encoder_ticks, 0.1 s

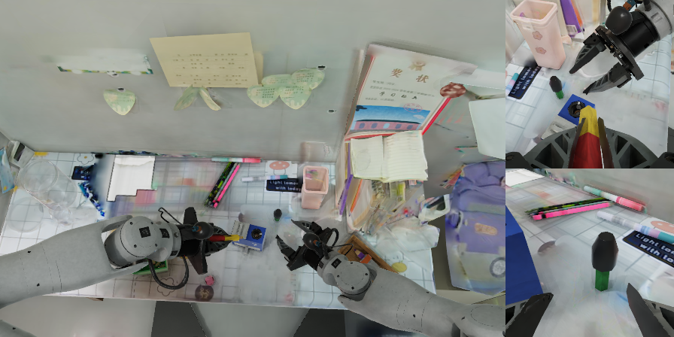R joints -37 -29 -19 -101 59 -15 -11, 410 -99 50, 63 61 -48, 69 -72 0, 63. L joints -20 -24 46 -128 -69 16 -10, 339 46 207, 25 -68 -69, -95 -30 -5, 14. Camera 66 -32 1227, 41 2 -91, 4 -100 -1
1632,1715,1831,894,2719,1882,1917,63,1824,1778,2568,597,1267,2224,1937,14

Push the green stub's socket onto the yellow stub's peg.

1628,1704,1833,904,2722,1874,1910,64,1830,1807,2578,591,1277,2202,1931,0
